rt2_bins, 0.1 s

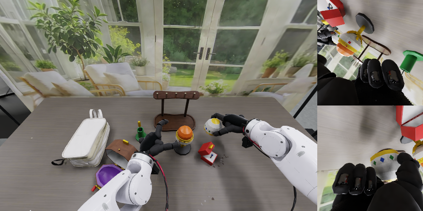R 573 -278 89, 6 63 -77, -99 13 3, 69, tips -45 -104 210, -27 -191 207, -10 -118 108, 4 -116 107, 15 -113 96. L 494 -49 112, 29 -90 -33, 95 31 0, 91, tips -63 103 196, -44 215 193, -8 128 111, 4 125 96, 20 119 86. Camera 167 -8 616, 73 1 -68, 2 -100 0

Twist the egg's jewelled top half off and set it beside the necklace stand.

0 130 126 119 128 128 120 188 128 128 128 128 128 128 128 128 128 128 128 128 128 128 128 125 127 131 127 128 127 0 128 128 128 128 128 128 128 128 128 128 128 128 128 128 128
